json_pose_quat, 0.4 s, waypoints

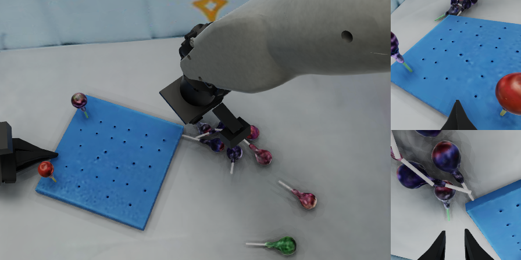R 557 48 59, 15 13 -98, -58 81 2, 20. L 506 292 27, 14 -89 -43, -99 -9 -14, 0. Camera 159 73 770, 45 -4 -89, -9 -100 0
{"right": {"position": [0.557, 0.048, 0.059], "rotation": [0.094, -0.305, 0.947, 0.041], "gripper": 0.020}, "left": {"position": [0.506, 0.292, 0.027], "rotation": [0.315, 0.599, -0.595, 0.433], "gripper": 0.000}}

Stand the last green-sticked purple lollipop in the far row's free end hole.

{"right": {"position": [0.558, 0.038, 0.053], "rotation": [0.082, -0.319, 0.944, 0.026], "gripper": 0.021}, "left": {"position": [0.506, 0.295, 0.025], "rotation": [0.315, 0.605, -0.596, 0.424]}}
